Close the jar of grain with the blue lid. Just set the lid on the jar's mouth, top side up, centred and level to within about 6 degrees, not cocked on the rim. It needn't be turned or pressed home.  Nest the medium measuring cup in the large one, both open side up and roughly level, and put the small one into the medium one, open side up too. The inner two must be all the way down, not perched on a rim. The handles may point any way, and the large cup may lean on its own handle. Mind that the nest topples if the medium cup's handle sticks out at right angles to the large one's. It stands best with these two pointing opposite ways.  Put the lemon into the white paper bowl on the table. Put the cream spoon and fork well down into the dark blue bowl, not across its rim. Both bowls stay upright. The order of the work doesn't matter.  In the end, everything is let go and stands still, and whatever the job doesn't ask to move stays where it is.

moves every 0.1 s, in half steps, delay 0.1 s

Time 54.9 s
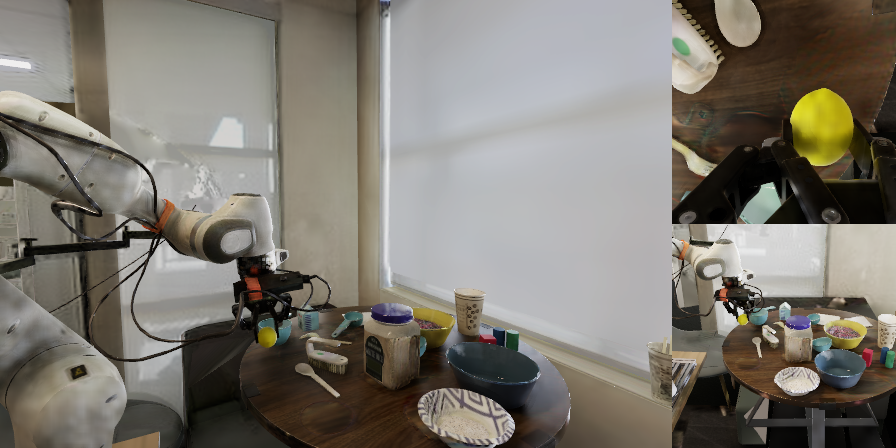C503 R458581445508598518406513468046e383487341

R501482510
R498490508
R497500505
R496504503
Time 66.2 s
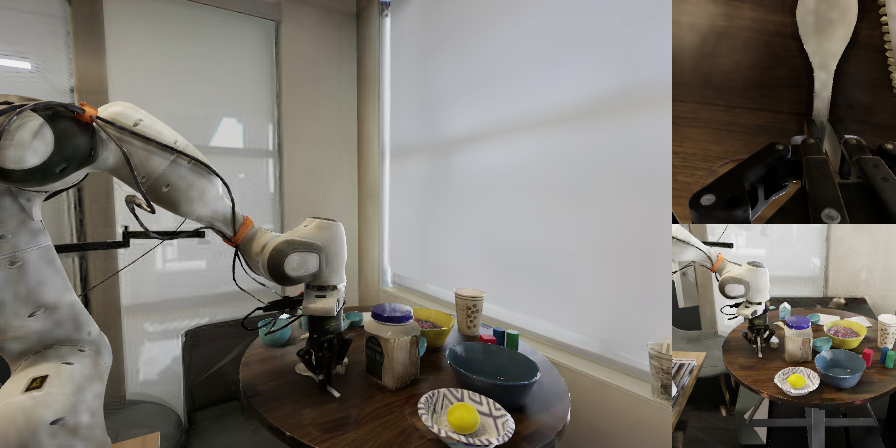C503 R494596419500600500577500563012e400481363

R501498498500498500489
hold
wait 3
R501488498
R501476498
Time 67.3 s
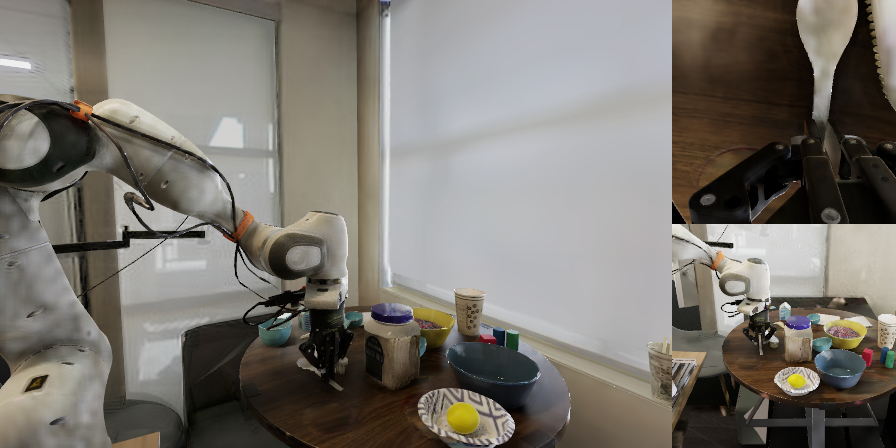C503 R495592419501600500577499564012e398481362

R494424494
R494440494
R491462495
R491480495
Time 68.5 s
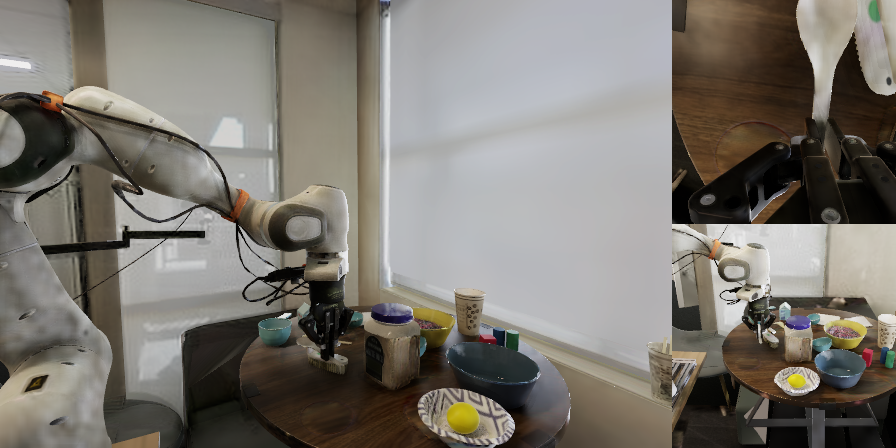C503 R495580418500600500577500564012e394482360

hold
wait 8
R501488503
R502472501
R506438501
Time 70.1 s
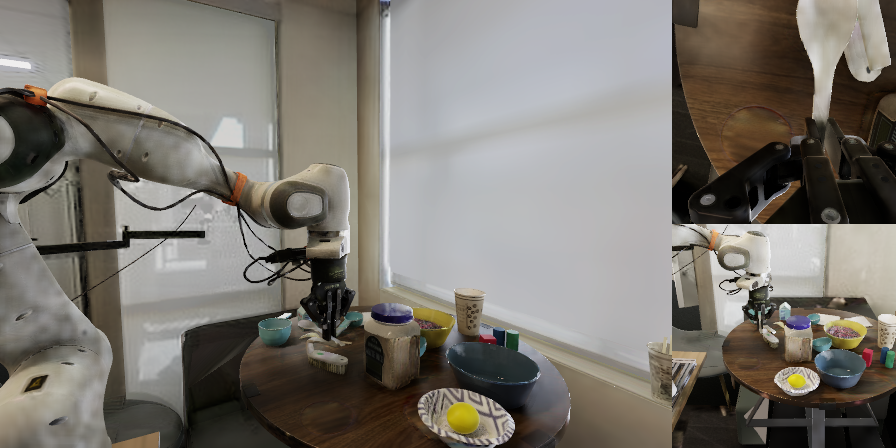C503 R497567418501600500576499565012e393482360

R623374487492482489490
R657408483489480487490
R683438481484478487490
R701468482482476488490
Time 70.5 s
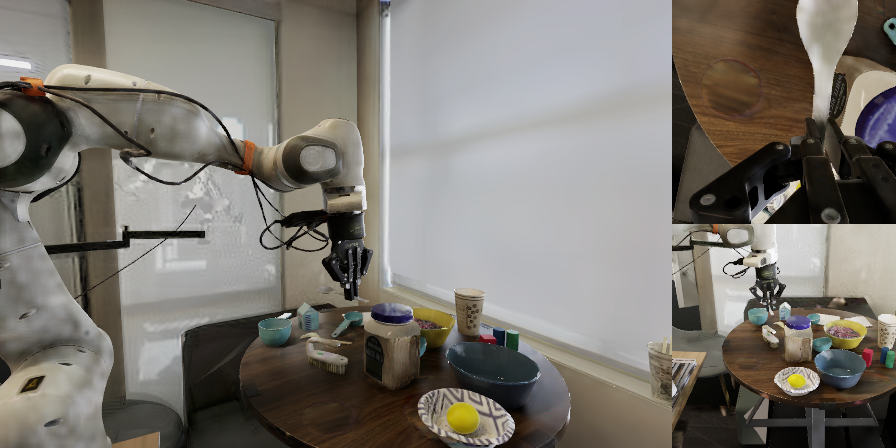C503 R510547417509600501570493571012e398482362

R709484484482474488490
R713492486481474485490
R716492488482474483490
R715496490482474483490
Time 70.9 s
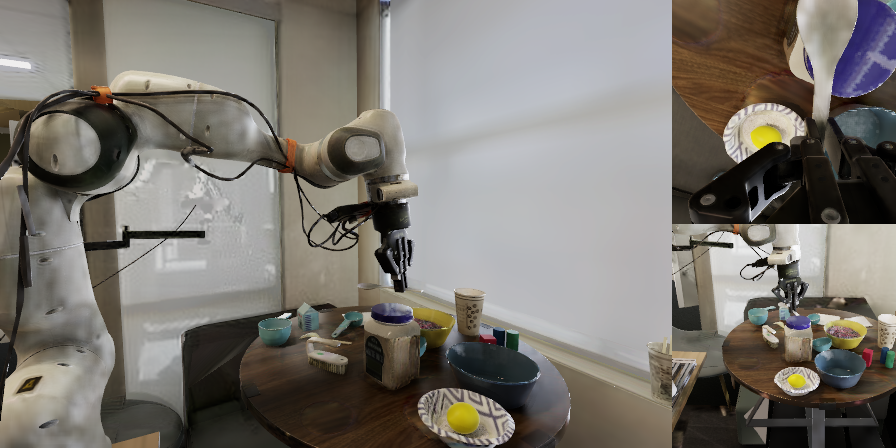C503 R539543413516599496558494581012e418484370

R712502491483474481490
R700520493483476481490
R688538493483478481490
R664562496484482484490
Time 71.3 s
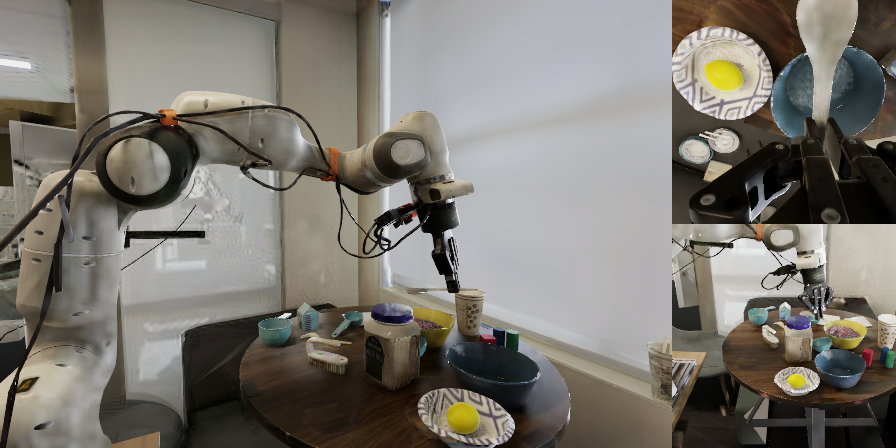C503 R561544412522597494549495587012e433489375

R645576497483484486490
R617588498484488487490
R596592500486490488490
R575592500490492490490
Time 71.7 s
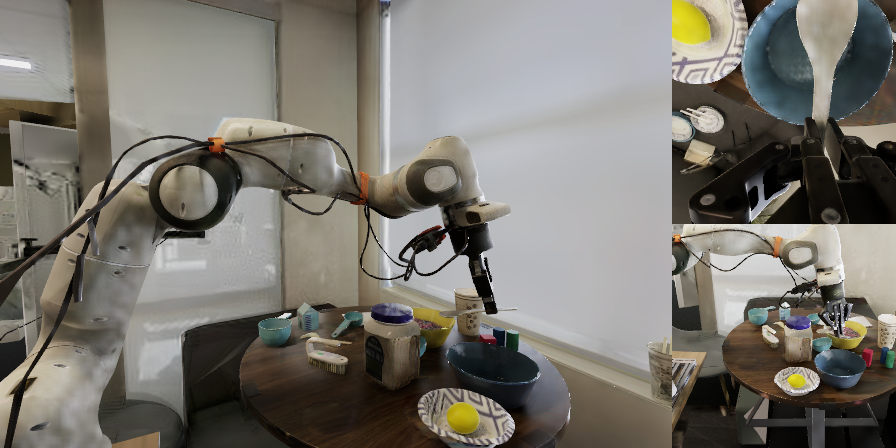C503 R578555411527596491542497591012e446496379

R559590500491494491490
R546586500491494491490
R535586499491496491490
R523578499492496493490
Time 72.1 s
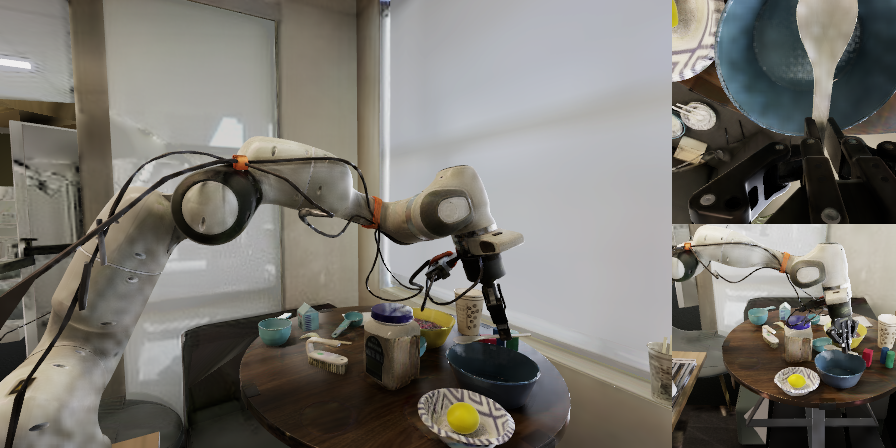C503 R586570411528595490540498592012e452501381

R515572497492498493490
R511562497492498493490
R509556496493498492490
R508552498495500493490
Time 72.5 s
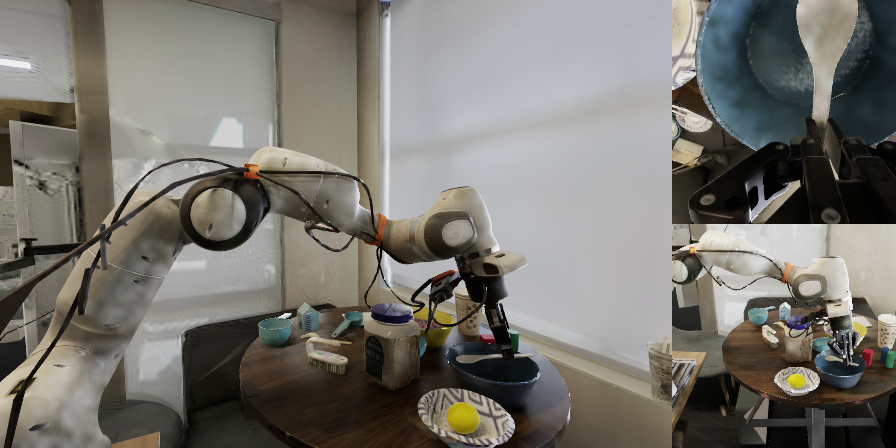C503 R587578411528595490539498592012e454503381

R508548498495500493490
R507536499495500493490
R507524499495502493490
R507516499495502493490
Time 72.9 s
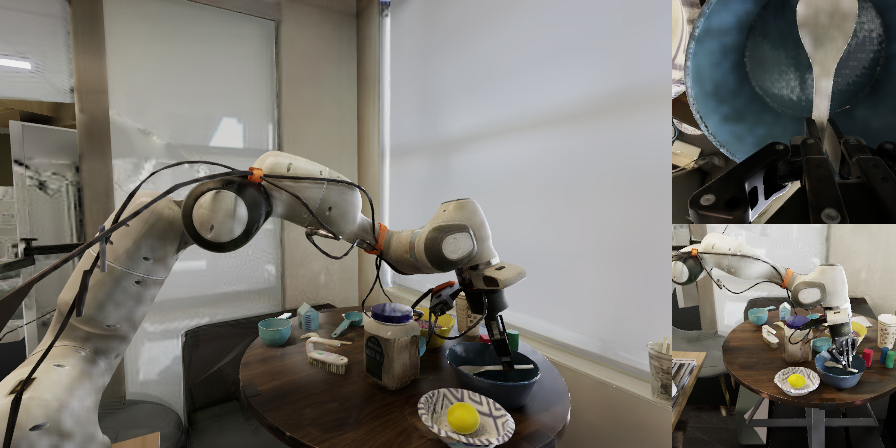C503 R587583411529595490538498592012e455504382

R507510499495502493490
R507510499495502493490
R507510499494502494490
R504510500496502495490
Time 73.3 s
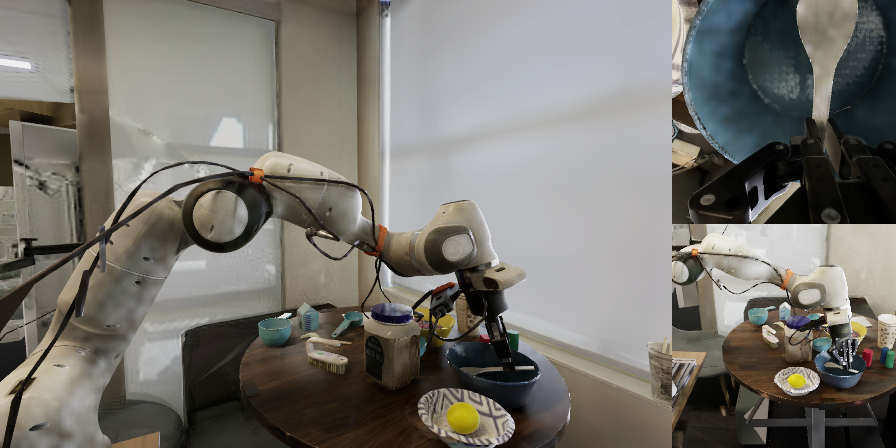C503 R587584411530595490538498592012e455504382

R504508502
R501504503
hold
hold
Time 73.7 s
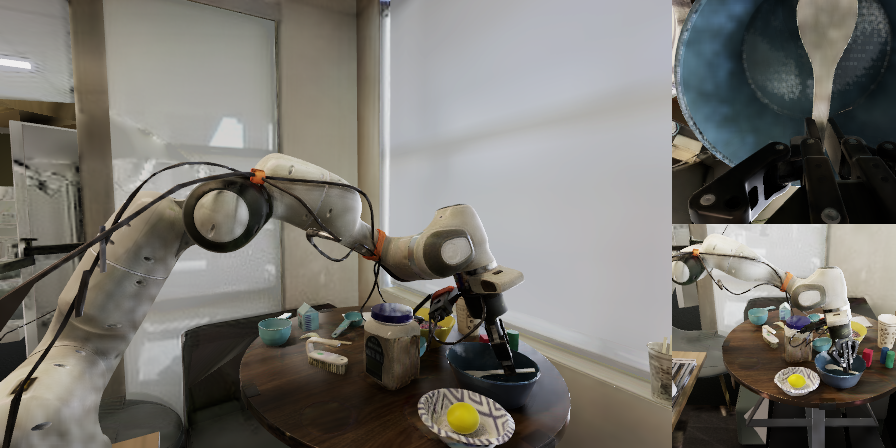C503 R588585411531594488539499592012e455504382

hold
hold
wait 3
R500500500500500500515
R500500500500500500515
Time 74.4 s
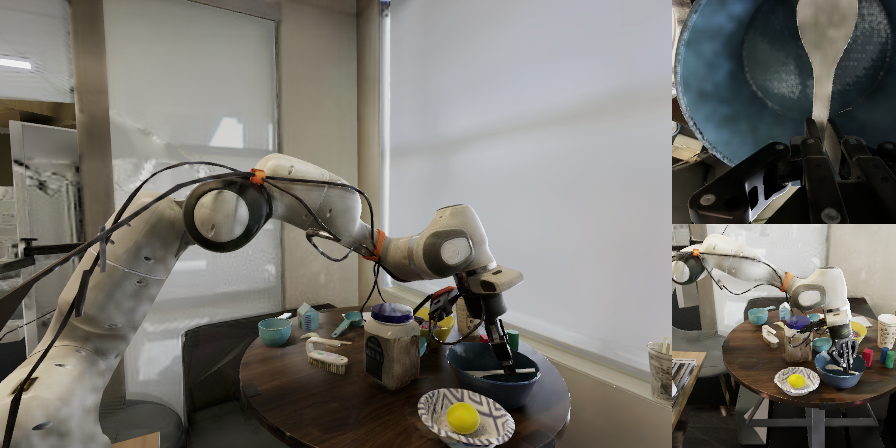C503 R588585411531594488539499592012e455504382

R500500500500500500515
R500498500500500500505
R500482500
R500468500
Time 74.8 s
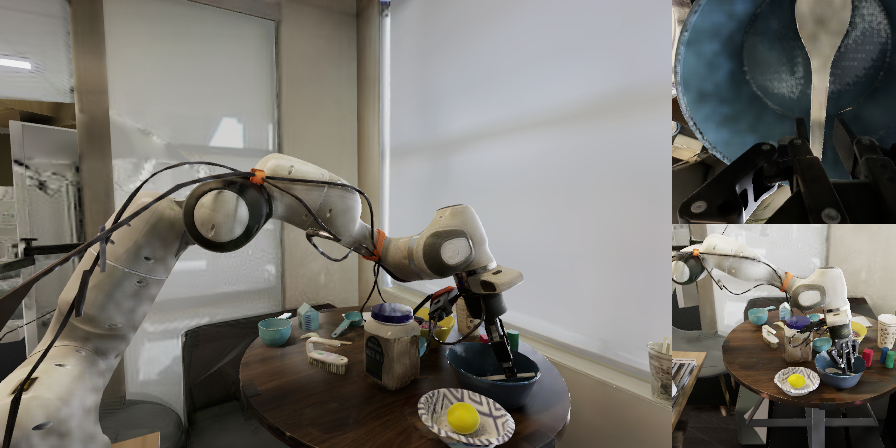C503 R588585411531594488539499592027e454504382

R491440516498498499500
R478416531
R449408568494494503511
R428410599493490505511
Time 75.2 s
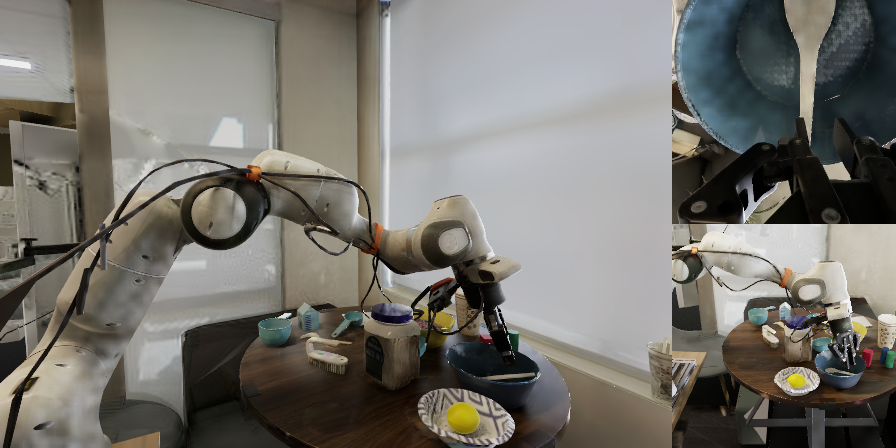C503 R587576415533593488538499593029e452502384

R411422622491490504509
R401434631491488504500
R394442624489488503500
R386444613489488503500
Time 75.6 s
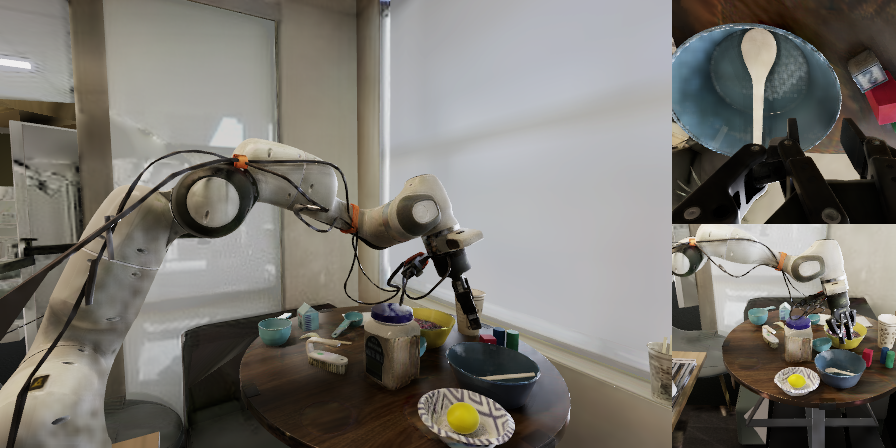C503 R576567433534593487532502595038e446499387

R373444595489490503500
R362444582489490503500
R347446563489490503500
R336448550489488503500
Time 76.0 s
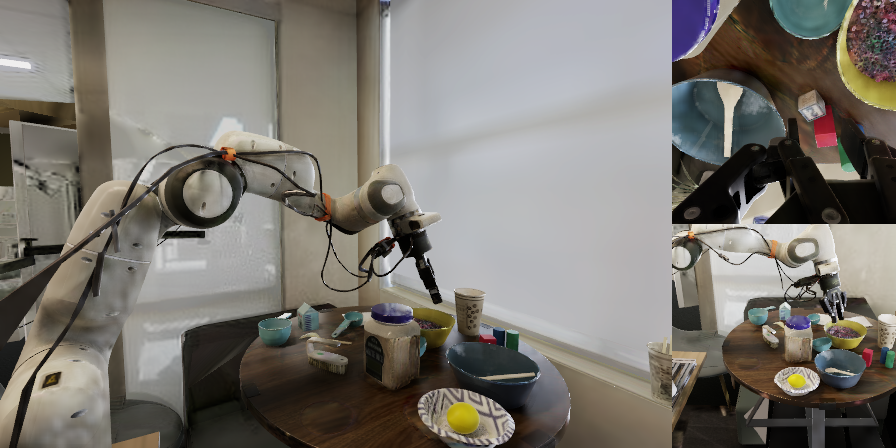C503 R558557452536592485525506597038e437494390

R328478531489488503500
R325508521489488503500
R350566500491490504500
R379610484491494504500
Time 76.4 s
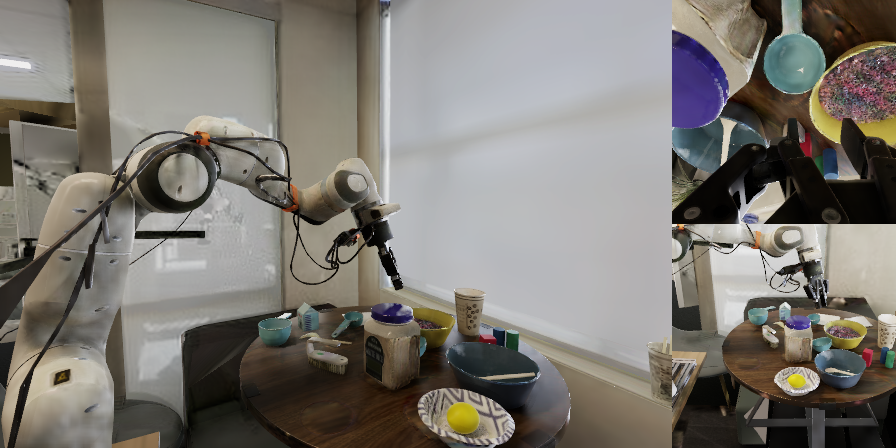C503 R538555460536592484520510598038e428489387

R420630475495496502500
R452630471
R470602475
R482570479
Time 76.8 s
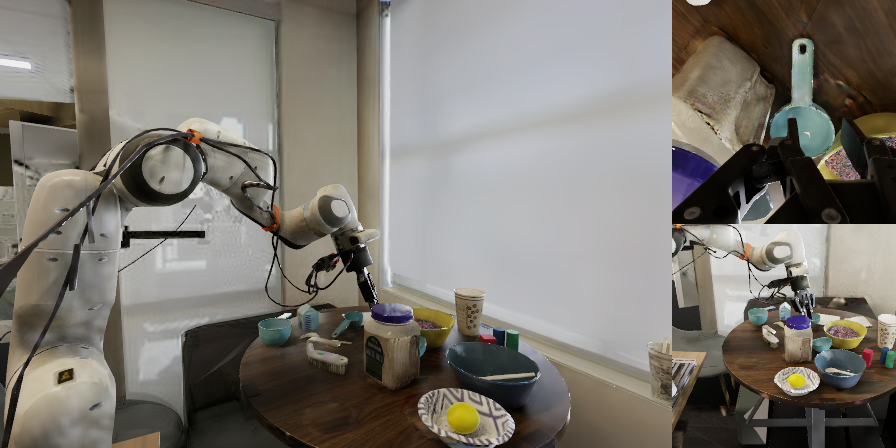C503 R526573458535592481517514598038e423487385

R491534484
R498510487
R500498491
R499494493
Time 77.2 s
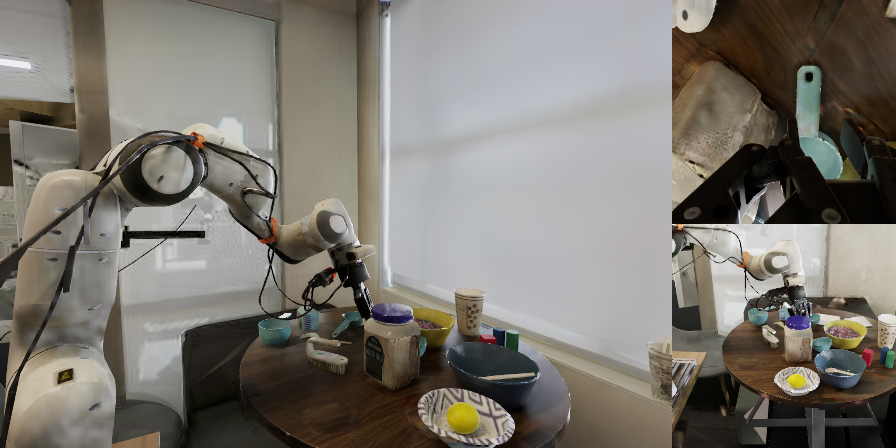C503 R525581457535592481517514598038e423487385

R499492493
R499492493
R498494492
R497496494
R496498498
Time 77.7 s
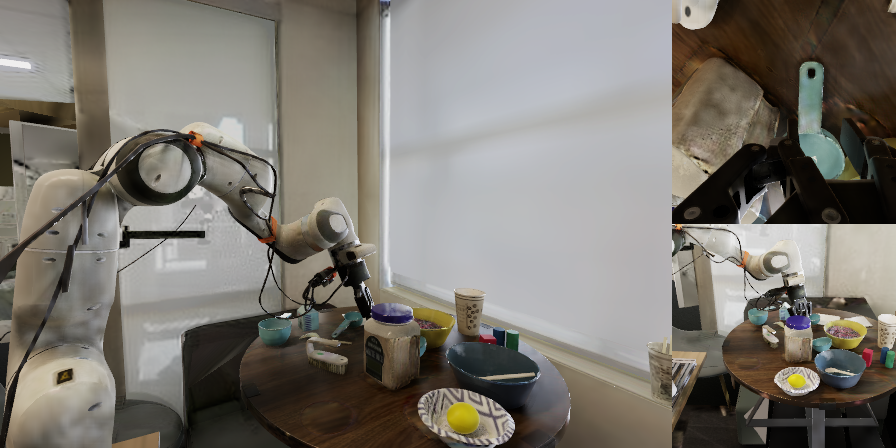C503 R525580456535592481518513598038e423486384

hold
R498502504
hold
hold
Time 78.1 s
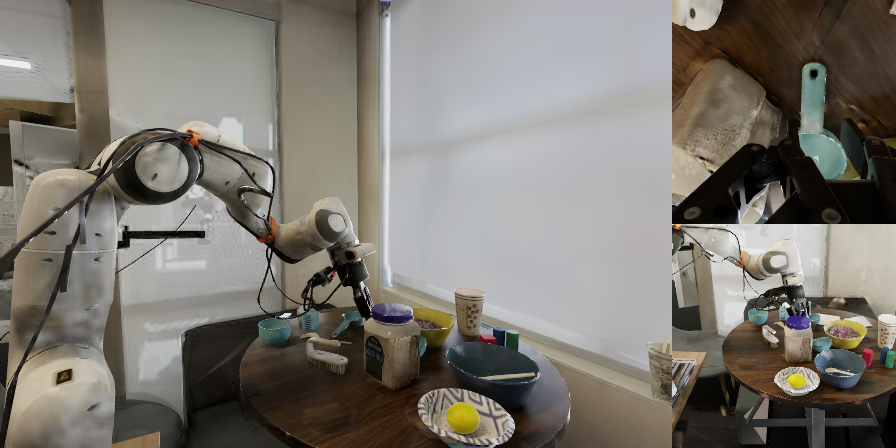C503 R524579456536592482517513598038e422486383

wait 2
R503516499
R501530498
R502552496500498500500
R502568496
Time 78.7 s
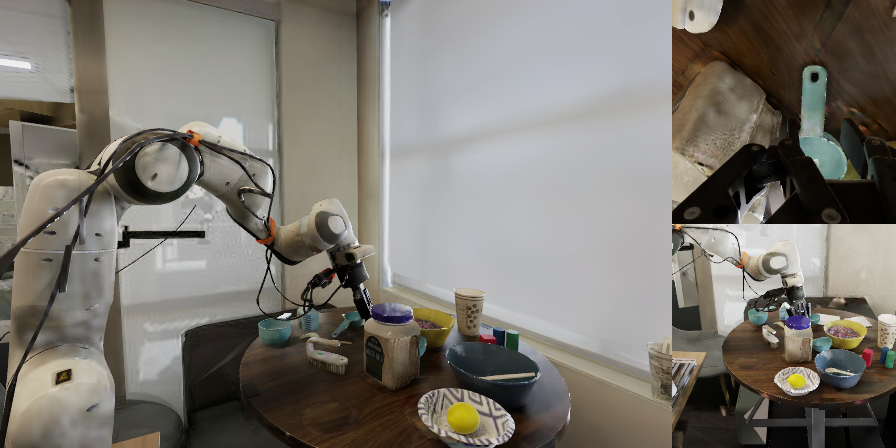C503 R524581455536592482517513598038e422486383

R502568496
R504562497
R505550498
R507542499
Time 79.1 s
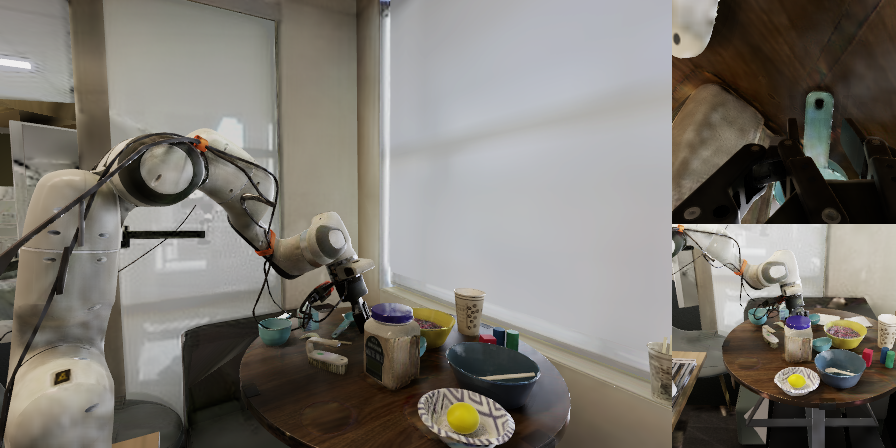C503 R524590454536592482516513598038e424487384

R507528499
R507518499
R509512500
R509508500
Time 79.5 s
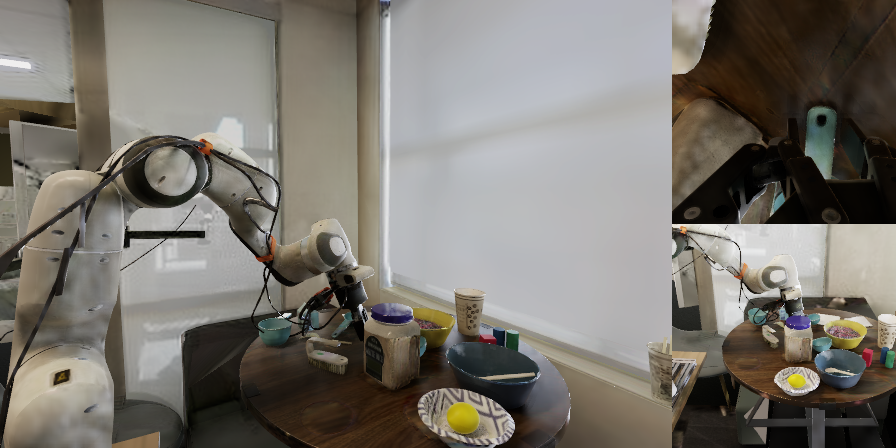C503 R523594454536592482515513598038e425487385

R508508502
R508508502
R508508502500502500462
R508506502500500500462
R505502503500500500465
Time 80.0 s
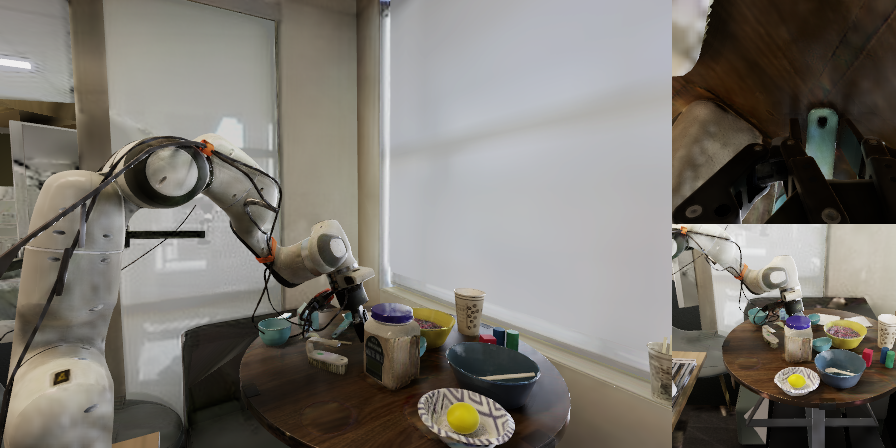C503 R524595454536592482516513598030e425488385

R504500505500500500476
R503498504499500502478
R502498505499500502478
R502498505499500502478
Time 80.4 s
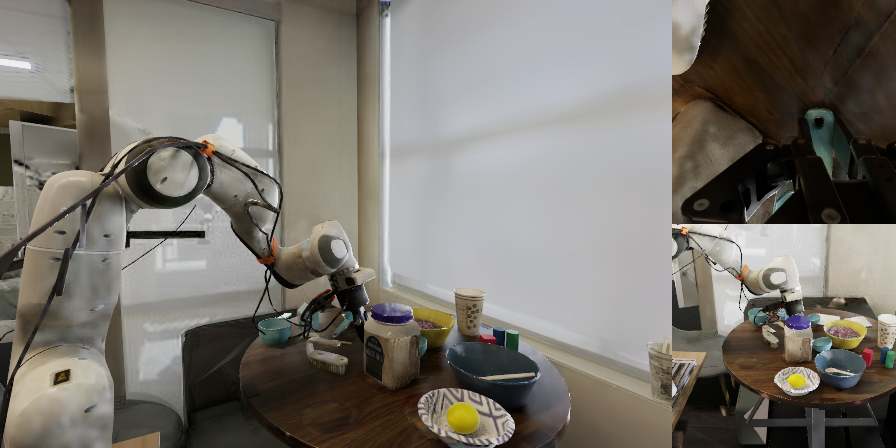C503 R524595454536592482516512598023e426488385

hold
hold
hold
hold
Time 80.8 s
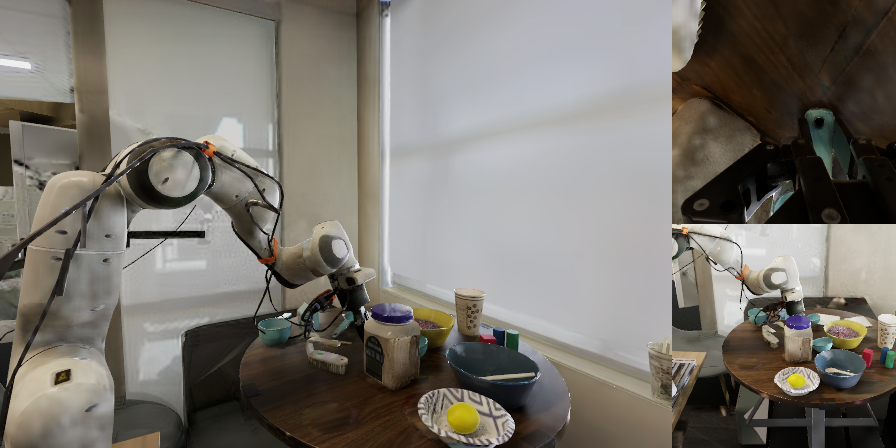C503 R525595454536592482516513598023e426488386

R488496500
R478492502
R466490509
R454488514
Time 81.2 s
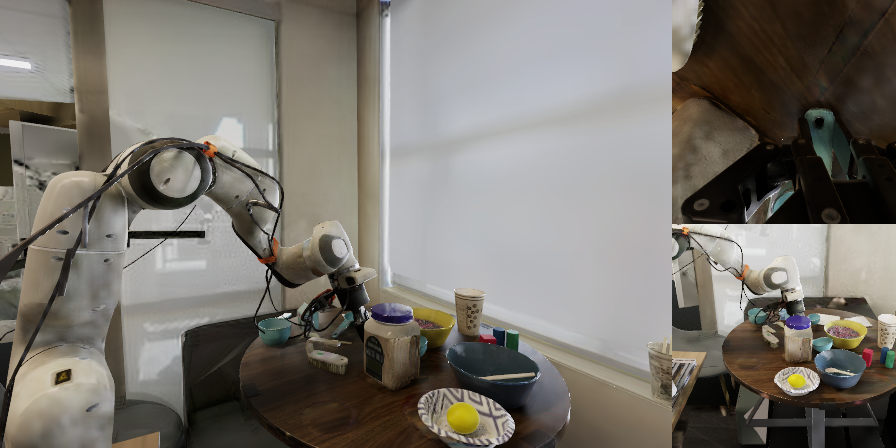C503 R524595455536592482516513598022e426488386

R441484520
R432478524
R421458523
R414440519
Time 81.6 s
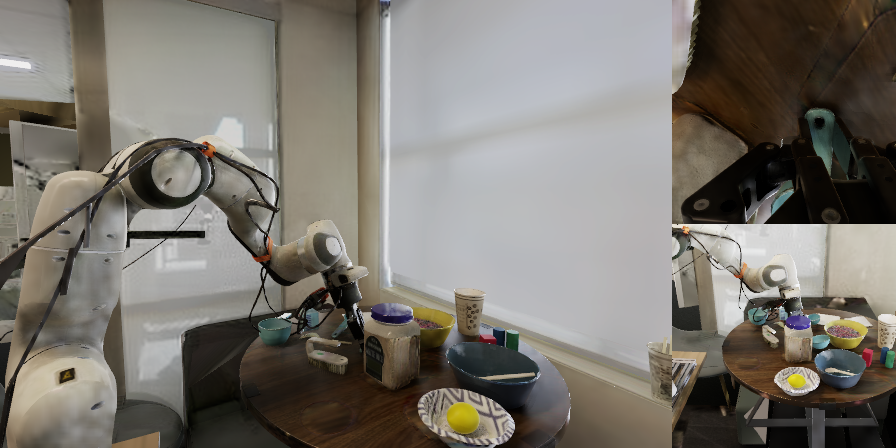C503 R519594459535592481515514598022e424488387

R419418511
R423404504
R438414493
R451428489
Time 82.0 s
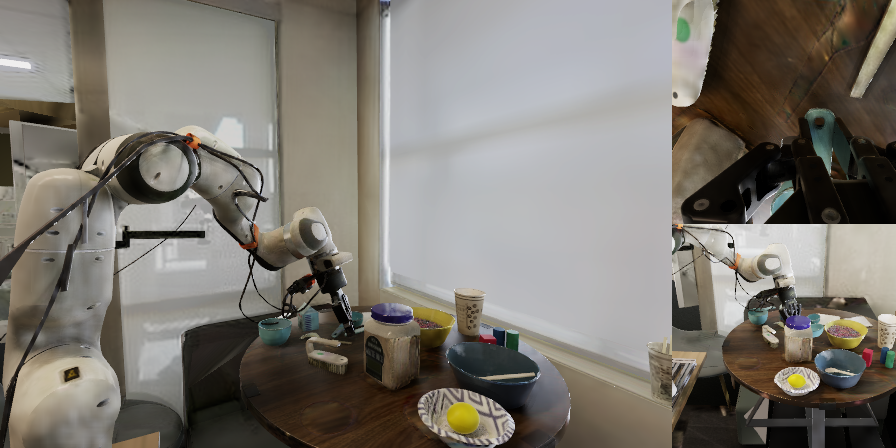C503 R509584464536592482515514598022e419486384

R466456486
R476478485
R484492484
R484498484
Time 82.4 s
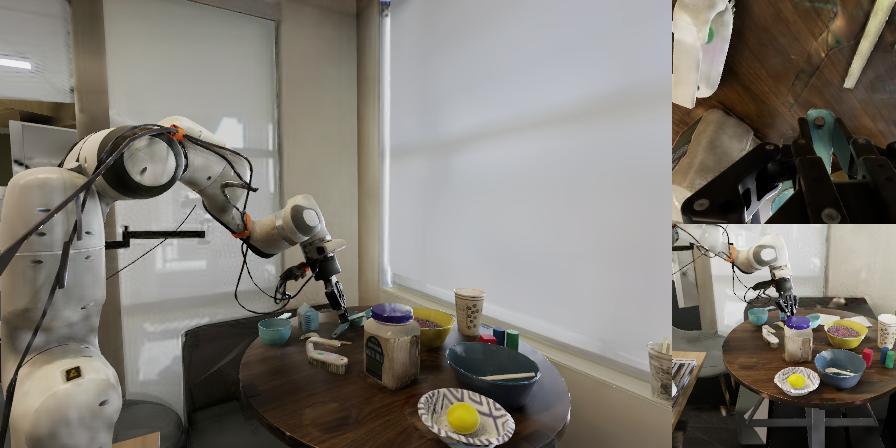C503 R506578464536592482515513598022e415484381

R485498485
R486496488
R488496489
R492498489
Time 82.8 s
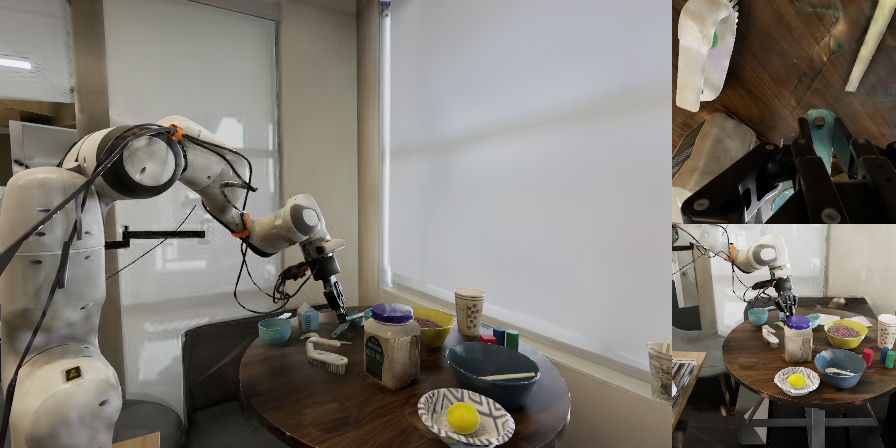C503 R505577464535592482516513598022e415484381

R495500488
R498502492
hold
hold
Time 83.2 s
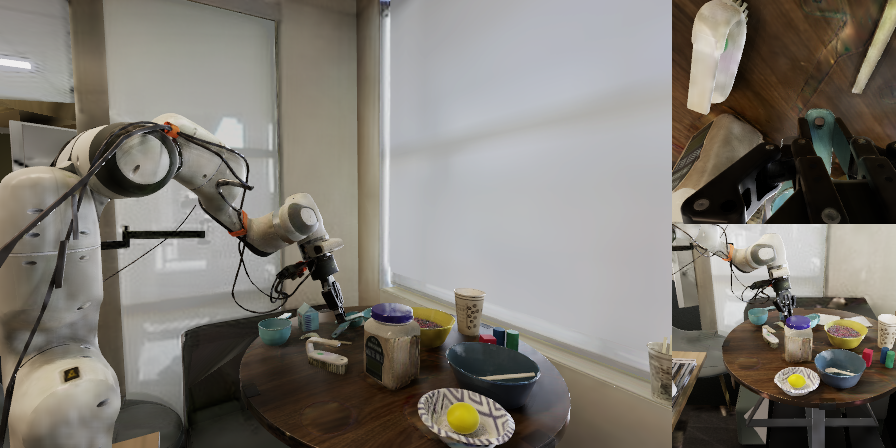C503 R504577462535592481516513598022e414484380

R502502505
R503500506
R504500505
R504500505
R504500505
R504500505
R504500505
R503502504
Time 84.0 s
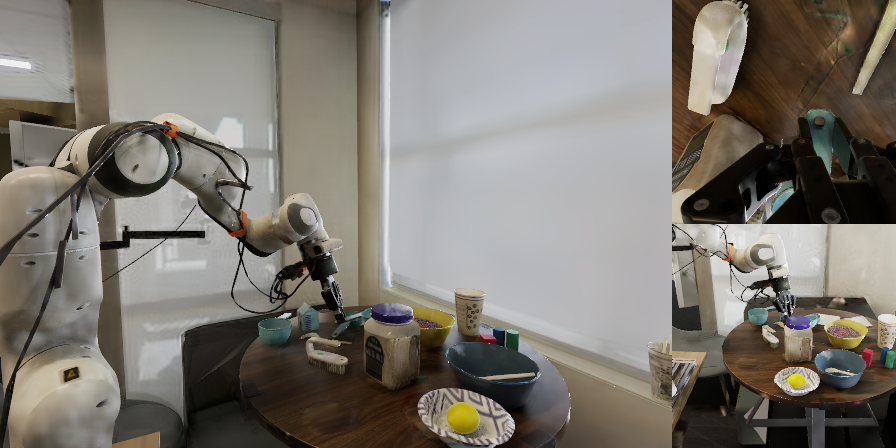C503 R504577462535592482516513598022e414484380

hold
hold
R491498500497492501490
R480492498495484504490
R458484493492466510490
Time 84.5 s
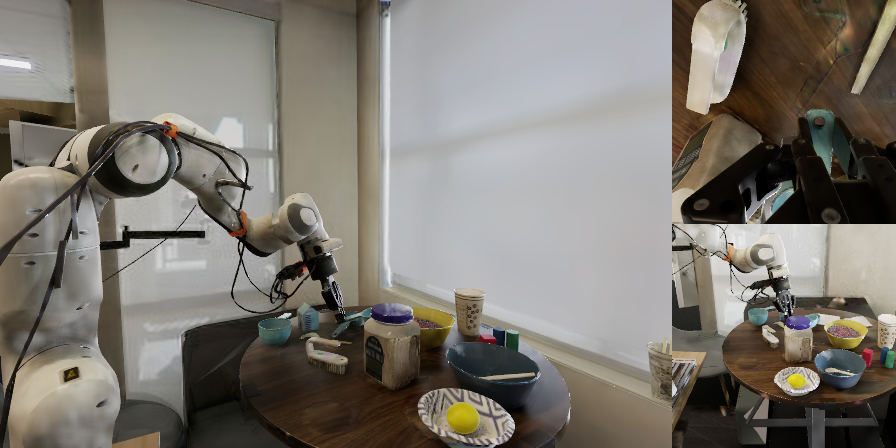C503 R504577462535592482515513598022e413483379

R436476488488454514490
R406466476485434519490
R383460468481420522490
R361458458480406523490
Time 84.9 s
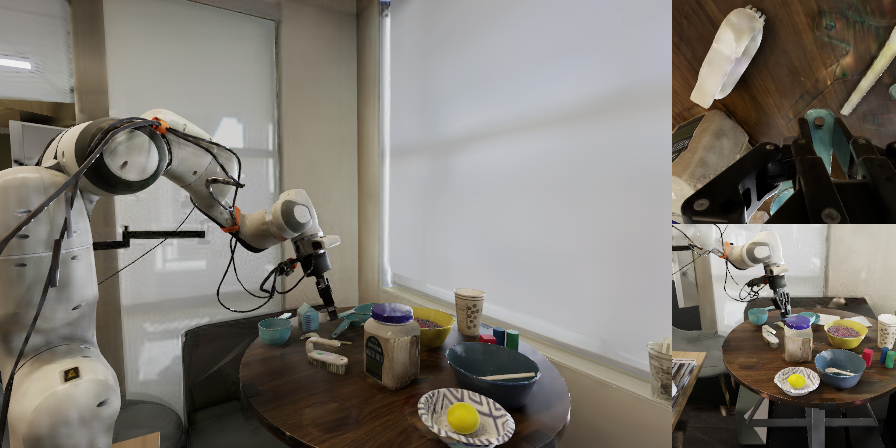C503 R497575463532594486490518598022e410483376

R347458451479398525490
R341462445480392523490
R340466442481388522490
R349480443484390521490
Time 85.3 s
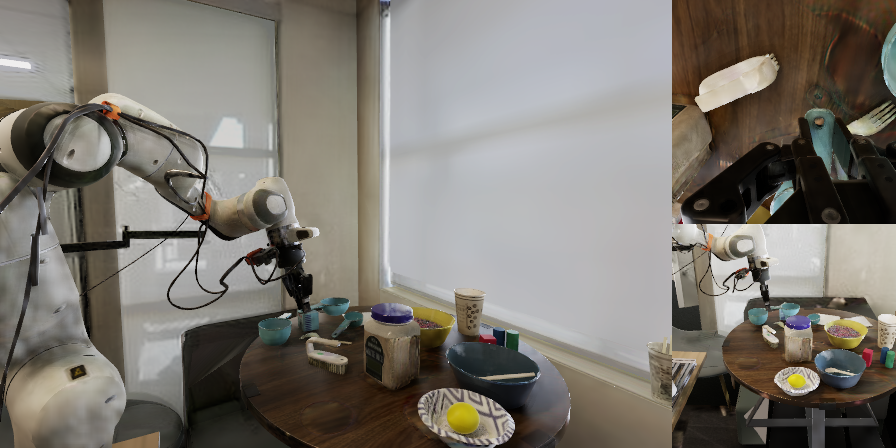C503 R474569459525597493435522573022e398482362

R358490443485394519490
R385514448490410515490
R407534454493424512490
R443548462495450509490
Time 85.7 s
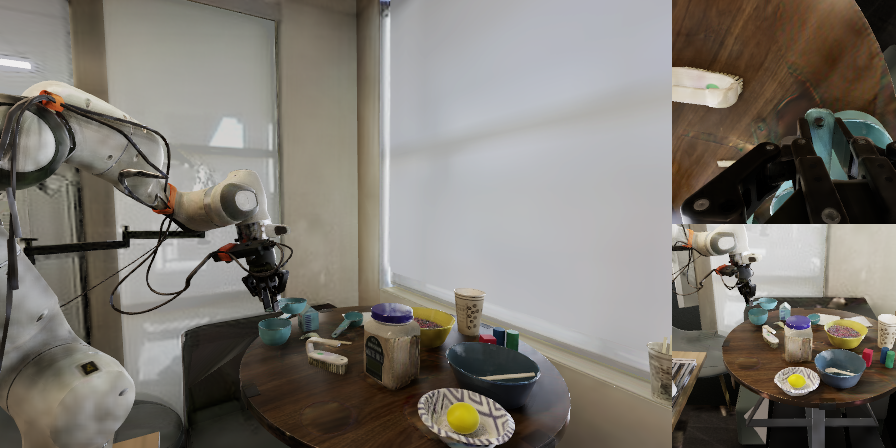C503 R458568455520598497409520537022e392483351

R470554475499470506490
R490554485500484504490
R498550492501490503490
R500544496502494501490
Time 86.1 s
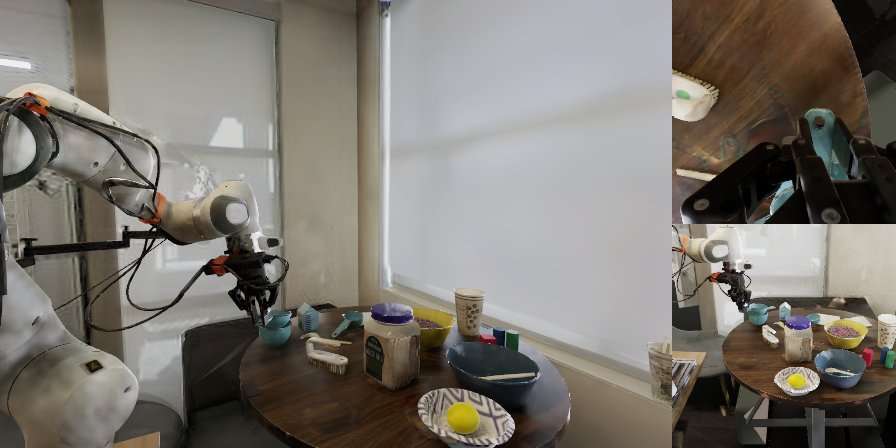C503 R453575451518598498404518522022e391484346

R503540499
R504528502
R504518502
R504508502
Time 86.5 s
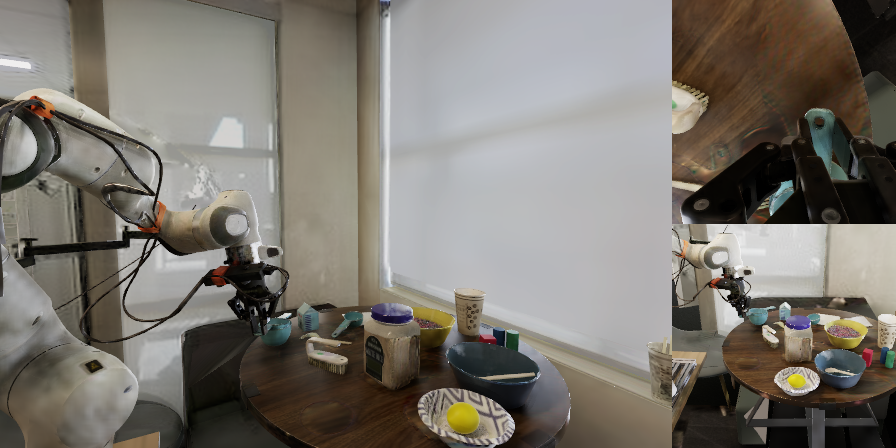C503 R453581450517598499404517521022e391484346

R505504503
R505502503
R504502502
R504502502
hold
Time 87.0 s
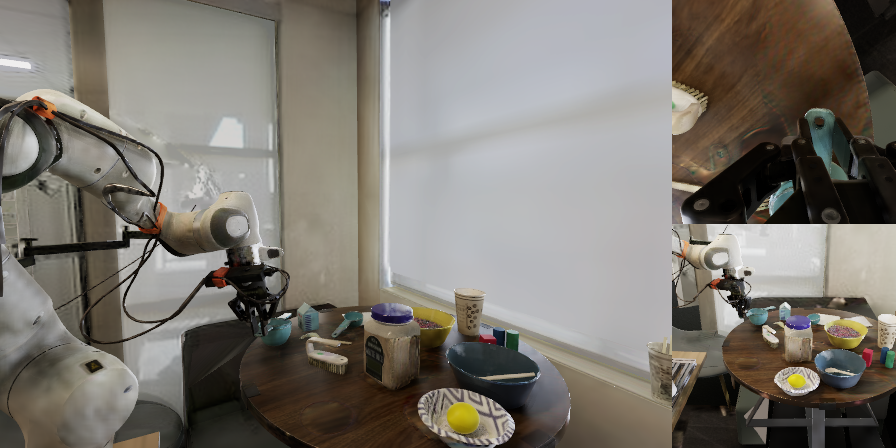C503 R453581450517599499404517521022e392484346

hold
hold
hold
hold
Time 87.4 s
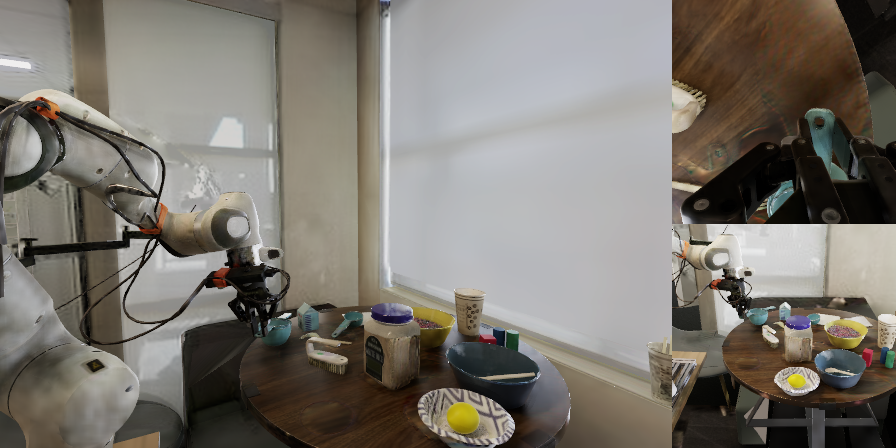C503 R453581451517599499403517520022e392484347

hold
R502500501500500500524
R500500500500502500524
R500500500500502500524
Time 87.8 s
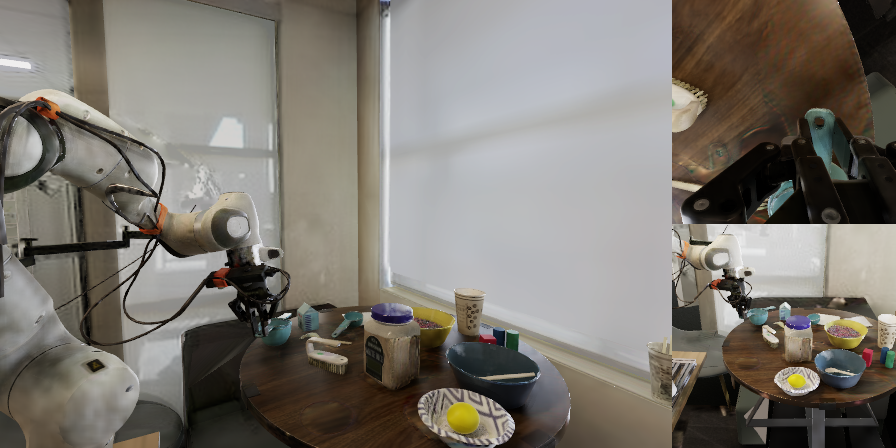C503 R453581451517598499403517520027e392484347

R500500500500502500515
R497482501500502500505
R495466502
R505436516501508503500
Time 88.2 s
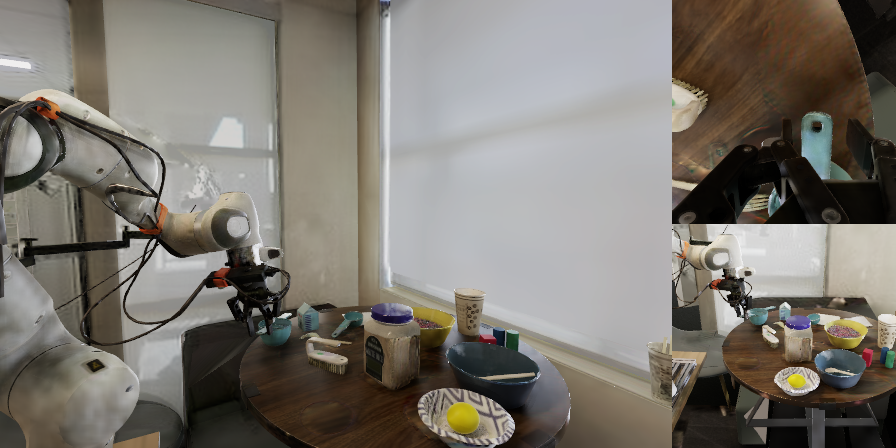C503 R453581451518598500404517520046e392484347

R512410527503514504500
R545412559504532509500
R576426587507546513500
R603460611507556517500
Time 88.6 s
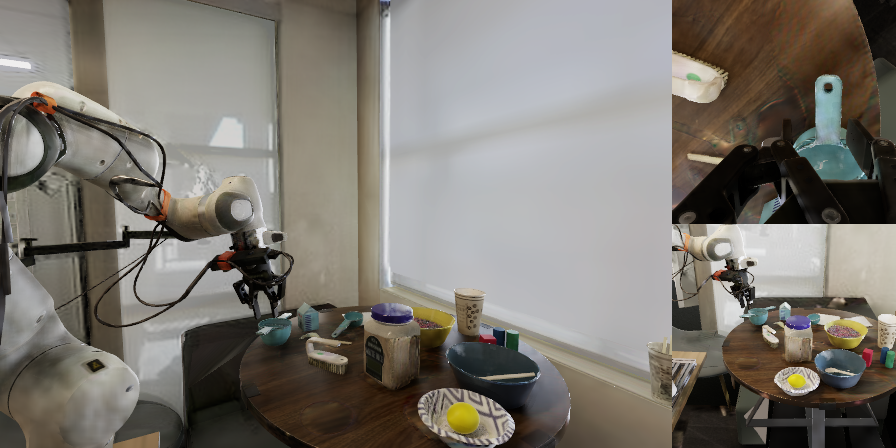C503 R459568457519598503406517530046e395483351

R623488626505562521500
R631510635502564522500
R633520641501564523500
R627528642503564524500
